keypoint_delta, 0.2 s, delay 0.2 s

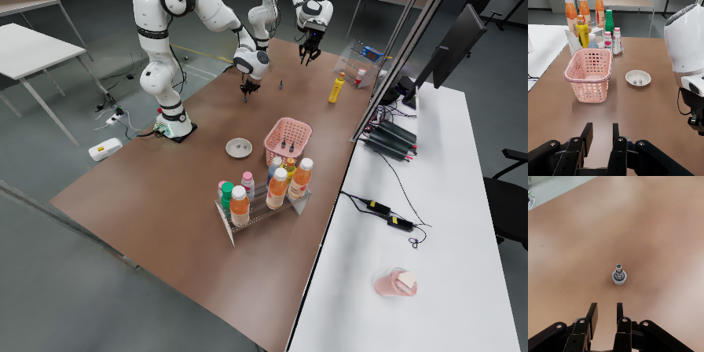R -57 752 1225, -25 85 46, 90 3 43, 27. L 275 532 1218, -34 57 -75, -92 -2 40, 28. Camera 876, 6 81 59, 100 -7 0

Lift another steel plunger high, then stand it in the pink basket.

R510517517494494511502491516 L501501498494499503503499499
